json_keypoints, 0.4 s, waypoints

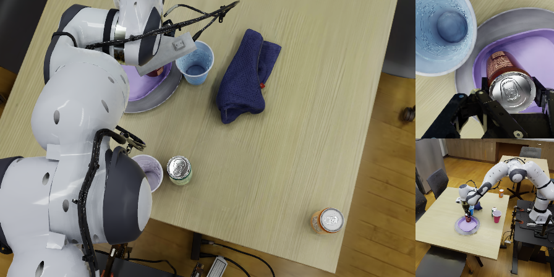R 678 134 97, -2 1 -100, -70 71 2, 58. Camera 260 -123 1222, 22 6 -97, 26 -97 0
{"arm": {"points": [680.0, 132.4, 217.0, 705.3, 105.9, 96.2, 650.3, 161.5, 97.8]}}

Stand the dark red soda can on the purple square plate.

{"arm": {"points": [679.2, 133.2, 214.0, 692.3, 119.6, 94.0, 665.3, 146.6, 94.0]}}
